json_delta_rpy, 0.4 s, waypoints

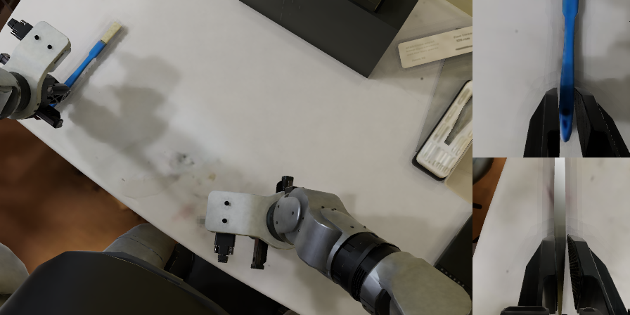R 175 5 20, -15 32 -93, 92 40 -1, 8. L 209 322 20, 41 -6 -91, -9 -100 3, 11. Camera 111 -10 845, 16 9 -98, 50 -86 0

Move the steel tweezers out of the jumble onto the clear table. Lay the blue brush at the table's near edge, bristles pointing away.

{"right": {"position": {"x": 1.4, "y": 1.8, "z": -3.6}, "rotation": {"roll": 0.5, "pitch": -0.2, "yaw": 0.6}, "grip": 0.00}, "left": {"position": {"x": -2.6, "y": 7.1, "z": -3.7}, "rotation": {"roll": 1.0, "pitch": 0.5, "yaw": 0.2}, "grip": 0.00}}
